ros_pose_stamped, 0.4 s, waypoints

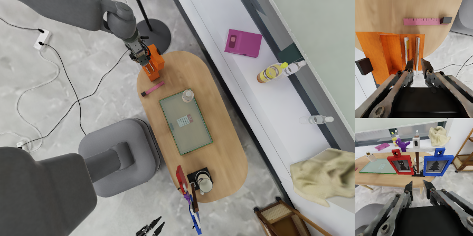R 167 -343 213, 81 15 -57, 19 -98 0, 29. L 367 467 134, 0 0 -100, -99 -17 0, 20. Camera 411 54 841, 2 6 -100, 93 -37 0
right_pose: {position: {x: 0.1669, y: -0.3427, z: 0.2127}, orientation: {x: -0.882, y: -0.085, z: -0.462, w: 0.042}}
right_gripper: {position: 0.0291}
left_pose: {position: {x: 0.3667, y: 0.4667, z: 0.1340}, orientation: {x: 0.765, y: -0.644, z: 0.003, w: 0.001}}
left_gripper: {position: 0.0198}

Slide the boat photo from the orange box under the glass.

right_gripper: {position: 0.0304}
left_pose: {position: {x: 0.3653, y: 0.4655, z: 0.1239}, orientation: {x: 0.765, y: -0.645, z: 0.002, w: 0.003}}
left_gripper: {position: 0.0200}
